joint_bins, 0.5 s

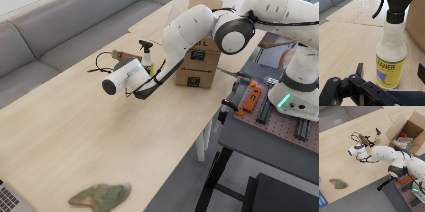R joints 23 79 9 -52 -72 90 -44, 704 105 138, 20 -91 -37, -98 -21 -3, 84. Camera 161 834 848, 33 -57 -75, -86 -51 1

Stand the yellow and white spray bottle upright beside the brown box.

129 129 127 128 128 128 128 255
